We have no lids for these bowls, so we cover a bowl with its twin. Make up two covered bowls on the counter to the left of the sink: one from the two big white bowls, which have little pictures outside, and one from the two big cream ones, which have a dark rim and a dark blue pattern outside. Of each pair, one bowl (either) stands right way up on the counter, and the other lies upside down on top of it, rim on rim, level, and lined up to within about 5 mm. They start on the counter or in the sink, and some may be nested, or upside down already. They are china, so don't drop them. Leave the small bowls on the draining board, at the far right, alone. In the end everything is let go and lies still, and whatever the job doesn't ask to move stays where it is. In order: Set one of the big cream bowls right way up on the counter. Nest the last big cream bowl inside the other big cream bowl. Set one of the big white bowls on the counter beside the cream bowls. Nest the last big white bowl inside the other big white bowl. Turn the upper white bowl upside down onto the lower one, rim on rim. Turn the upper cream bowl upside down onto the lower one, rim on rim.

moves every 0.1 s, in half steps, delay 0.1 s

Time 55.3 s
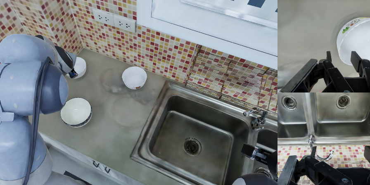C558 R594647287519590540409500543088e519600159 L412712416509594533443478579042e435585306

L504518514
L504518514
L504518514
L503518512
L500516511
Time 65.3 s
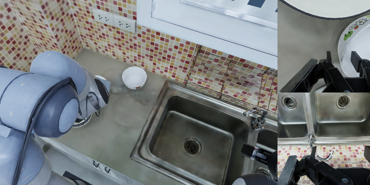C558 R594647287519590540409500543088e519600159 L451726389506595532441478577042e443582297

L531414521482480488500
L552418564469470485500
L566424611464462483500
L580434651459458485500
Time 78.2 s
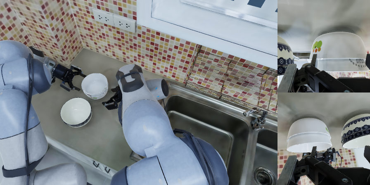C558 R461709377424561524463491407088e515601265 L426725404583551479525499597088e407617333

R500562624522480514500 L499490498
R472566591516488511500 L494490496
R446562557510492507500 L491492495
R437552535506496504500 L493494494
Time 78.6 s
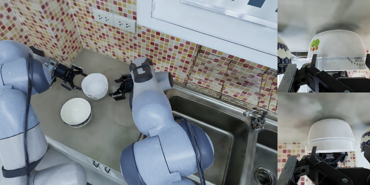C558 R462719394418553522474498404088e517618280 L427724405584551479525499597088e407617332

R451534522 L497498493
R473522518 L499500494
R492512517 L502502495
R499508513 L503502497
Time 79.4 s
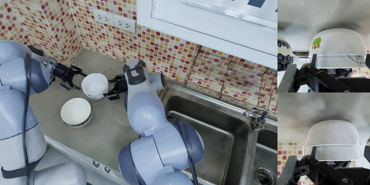C558 R455722396417551521475500403088e516625283 L427723405583551478526500597088e406616332

R500508504
R499506503
hold
hold
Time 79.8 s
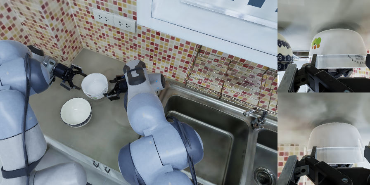C558 R456724397417551522474499403088e515626283 L427723405583551478526500597088e406616332

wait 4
R500496500
R500494500 L499500503
R497490503 L501500502
R495488504 L502500504
R493488505 L505500502
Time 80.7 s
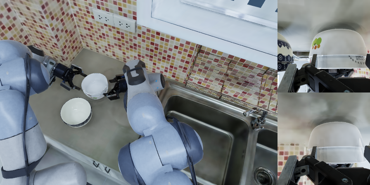C558 R455723398417551522474500403088e515626283 L427724404583551478526500597088e406616332

R493490503 L507500501
R490494502 L513500501
R487498501 L517500499
R486498502 L521500497
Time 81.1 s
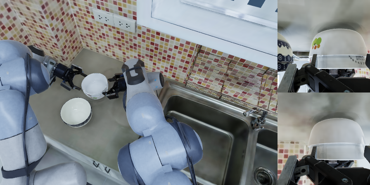C558 R454722398417551522475501403088e515626283 L427724404583551478526500597088e406616332

R483498501 L523498497499498498500e498492495
R481498502495500502500 L523496498e495492493
R480498500 L523494498499498498500
R476496500495498502500 L524492496
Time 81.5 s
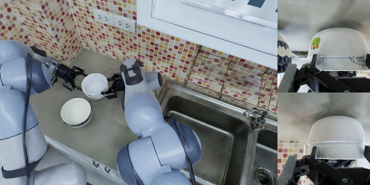C558 R452721399417551523475502403088e514626283 L430724404583551477526501597088e407616332

R471494498495498504500 L527490492498500496500
R465492496495498504500 L533488490498502495500
R461490495493498505500 L539488489498502495500
R461486495494498507500 L539484489497502493500
R459482496494498507500 L539480489497502493500
R459466496494498507500 L539464489497502493500
R461450495494498507500 L539448489497502493500
R461434495498496514500 L539432489495502485500
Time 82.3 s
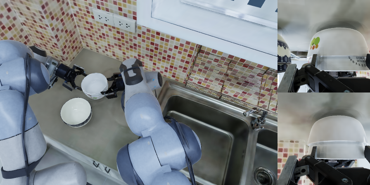C558 R452721399417551523475502403088e514626283 L429724404583551477526501597088e406616332

R462424493499496522500 L542418486491502475500
R463422490501496537500 L545414482487502460500e464510492
R462422488504496549500 L547416483484504448500e452536501
R467434490505498546500 L550432484486504449500
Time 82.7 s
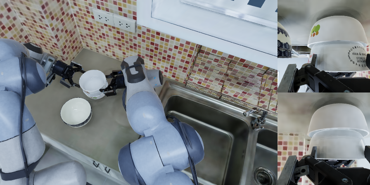C558 R451715399413545523476502403088e516625283 L428716404585547478525501597088e404614330

R470444491505500535500 L552450488487506455500
R472456495502500523500 L550472493492506466500
R471458498500500515500 L546482495493506475500
R469460498499500513500 L544484496496506480500
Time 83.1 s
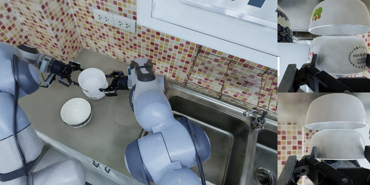C558 R451712399408533523476501403088e520625284 L429711403591534476525501597088e400617330

R468460497501500513500 L541484495495506483500
R468460497501500513500 L541482495495506483500
R468460497501500513500 L543484494495506483500
R470462496499498512500 L543486494495506483500
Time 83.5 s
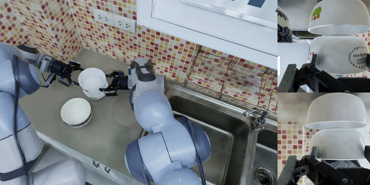C558 R451712399408532524476501403088e520625284 L429710404591534476525501597088e399618330

R470462496499498512500 L542486492495506483500
R470462496499498512500 L542486492495506483500
R469458494491500515500 L542486490486506484500
R469454494486500517500 L543486490479504483500
R471448493462502528500 L541482484454504485500
R473444492442504537500 L540480478435504487500
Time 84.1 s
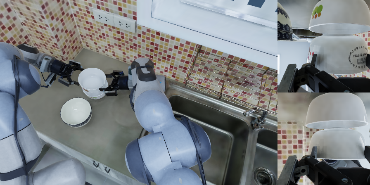C558 R451711399408531523475498403088e521625285 L430710403591533475524505597088e399618330

R472444491427504543500 L540474476419504490500
R471448493421506544500 L540470476413504490500
R472456495417506541500 L539468479411502491500
R471464500417508539500 L536464482410500494500
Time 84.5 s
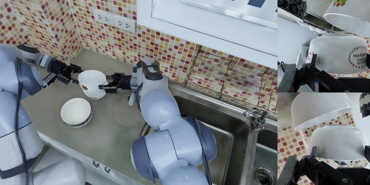C558 R451706396404521518475462411088e524626286 L430707400592523467521542588088e398623332

R469472498416508537500 L537460486410498494500
R468478497413508536500 L536458488411498498500
R465484496412508534500 L539456494414498499500
R464488492412508532500 L539454498415496500500
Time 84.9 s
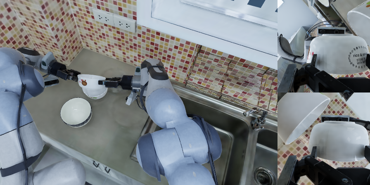C558 R451703396402511517480426436088e528627287 L430704398593511464514577562088e397628334

R460492489413508530500 L541454504416496502500
R458494484412506528500 L542454506415496505500
R455496478411506526500 L545456508415494505500
R455498472410506524500 L549460511416492507500
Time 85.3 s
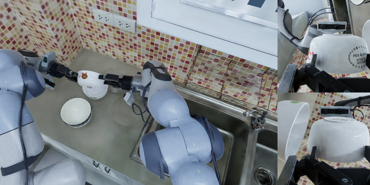C558 R451700397402503520493402479088e530628288 L430701397594503466504598518088e397629334

R453500468409504522500 L551462512416490509500
R449498464409504521500 L552464514418490512500
R447494460410502520500 L556466517417490515500
R445488459410502518500 L558466518418490517500
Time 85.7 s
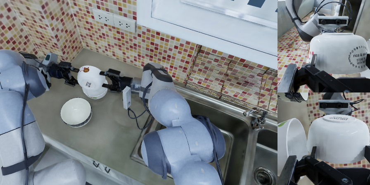C558 R450701398403501524503402518088e531628288 L430700398595499470495598480088e398629335

R446486456410502518500 L562470521419490520500
R443486455409500516500 L563478525420488522500
R443488455409500516500 L567490527421488524500
R440488454409498516500 L568502529420488527500
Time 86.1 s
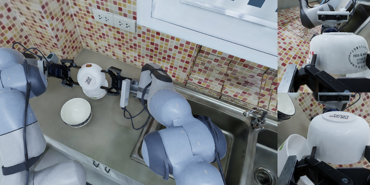C558 R450702399405504529514419558088e531626288 L430698399597501474484579441088e400626334

R440488454409496516500 L568514529421488528500
R439488457409494516500 L567522527421490528500
R439486461410492514500 L568528525422492530500
R437484467410490514500 L566532526422492530500
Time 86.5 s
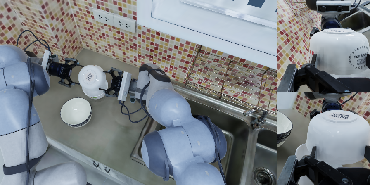C558 R450706399406511531523454586088e531625287 L431701402597509477475544414088e403624335

R437484471421488513500 L565538524431494526500e535508515
R435488476431488513500 L563540525440496522500
R432494475453488512500 L561542519462500512500
R430502476472488510500 L558546518478502505500
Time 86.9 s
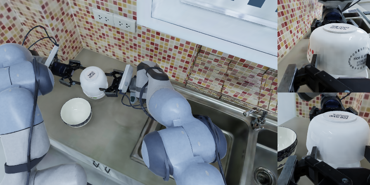C558 R451708399405519527525490596088e531625287 L432706404596516477476507403088e406624336

R429500477484488509500 L557540516489504500500
R429492477491486509500 L559534515494504496500
R429482477492486508500 L559524515496506495500
R429474477493486510500 L557514514498506495500
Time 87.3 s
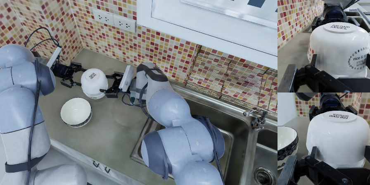C558 R451713399405520526526497597088e531628288 L432710404596518477476501403088e406625337

R429468477495486509500 L557510514498506495500
R429466477495486509500 L558508514498504495500
R430466474495486509500 L558508514498504495500
R430466474495486509500 L558508512498504495500
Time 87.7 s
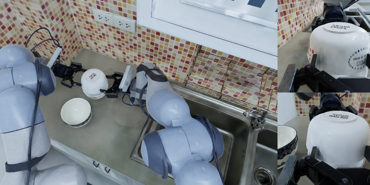C558 R451713399405520526526498597088e531629289 L432711404596518477476500403088e406626337

R430466474495486509500 L558508512498504495500
R430466474495486509500 L558508512498504495500
R430468474495486509500 L558510512498504495500
R428468475495486509500 L558512512498504495500
R428472475495486509500 L556518513498504495500
R426476476495486509500 L554524513498504495500
R426482476493486510500 L554528513498504495500
R424484477493486510500 L553530516498504495500
R422486477495488509500 L551532517498504495500
R422484477495488509500 L551530517499506494500
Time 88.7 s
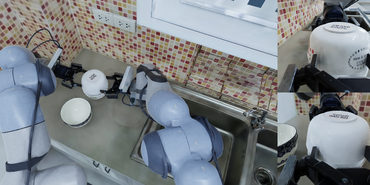C558 R451715399405520526526498597088e530630289 L432713404595518477476500403088e406627337

R420482478495486509500 L551528517499504494500
R420482478495486509500 L549528518499504494500
R420478478495486509500 L548522516499504494500
R420474478495486509500 L550518515499504494500
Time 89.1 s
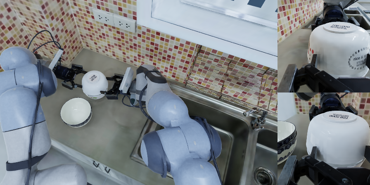C558 R451718399405520526526499597088e530632290 L432715405595519476476499403088e405629338

R421470476495488509500 L550514515499504494500
R421466476495488509500 L550512515499504494500
R423466475495488509500 L551510512499504492500
R423466475495488509500 L551510512499504492500
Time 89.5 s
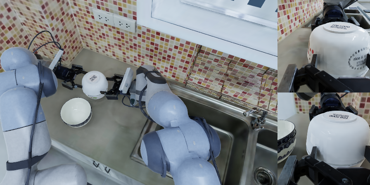C558 R451718399405520526526499597088e530633290 L432716405595519476476499403088e405630338

R423466475495488509500 L551510512499504492500
R423464475495488509500 L551510512499504492500
R423464475495488509500 L551510512499504492500
R423464475495488509500 L551510512499504492500
R423464475495488509500 L551510512499504492500
R423462475495488509500 L552512514499504492500
R425460474495488509500 L554512513499504492500
R428458475495488509500 L556514513499504492500
R430462474495488509500 L558514512499504492500
R430464474495488509500 L558516512499504492500
R429466472495488509500 L558518512499504494500
R429468472495488509500 L558518512499504494500
R434470474495488509500 L555518511499504494500
R437472475494488507500 L552518510499504494500
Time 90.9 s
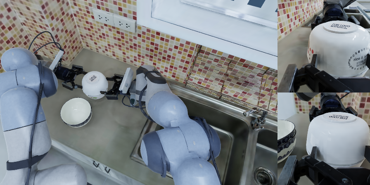C558 R451719399405520526526499597088e530633290 L432718405595519476476499403088e405631339

R450474481496490506500 L543518507500504496500
R463476486495492504500 L535518504
R474478492495494504500 L527518501501504497500
R488480497497496503500 L519518498
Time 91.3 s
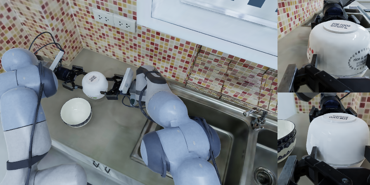C558 R451719399405520526526499597088e530633290 L432718405595519476476498403088e405631339

R498482496496498502500 L508506499502504499500
R507486497 L497498499
R515488495 L490494502
R521488493 L480490504
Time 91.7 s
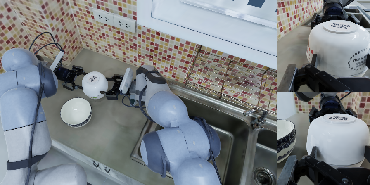C558 R451719399405520526526499597088e530633290 L432718405595519476476498403088e405632339

R521496493 L478498505
R519504489 L476508506
R516508486 L478516505
R512514484 L480522504
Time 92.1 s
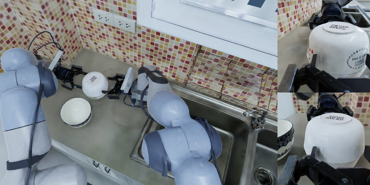C558 R453719400406520527527499596088e531633290 L430718405595520476476499403088e405632339

R510512483 L485522505
R506506484 L487520506
R504500485 L489514505
R505494487 L490510507
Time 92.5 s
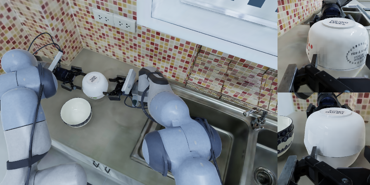C558 R454722400406521527527500596088e531634290 L429720405595520476476498403088e404633339

R505492487 L489506505
R505492487 L489504505
R505492487 L489504505
R503492488 L491506504
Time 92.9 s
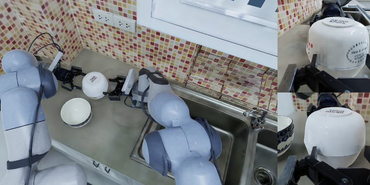C558 R454722400406520527527500596088e532634291 L429720405595519475475498403088e404634339

R504494489 L493506503
R502496490 L497504503
R501498493
R499500494
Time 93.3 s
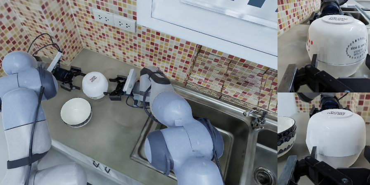C558 R455721399405519525525500597088e533634291 L428721405595519475474499403088e403637339

R498500495 L503496501
R498500496 L502496499
L504496498
L504496498
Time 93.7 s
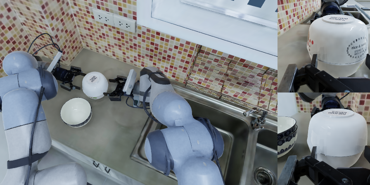C558 R454721398405519524525500597088e533634291 L428721405595519474474499403088e403637340

L502496499
hold
hold
hold
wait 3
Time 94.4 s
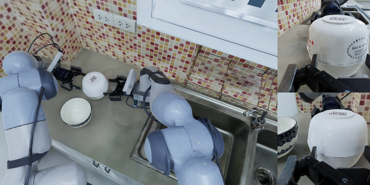C558 R454721398405519524525500597088e533634291 L428721405595519474474499404088e403637340

hold
hold
hold
hold
hold
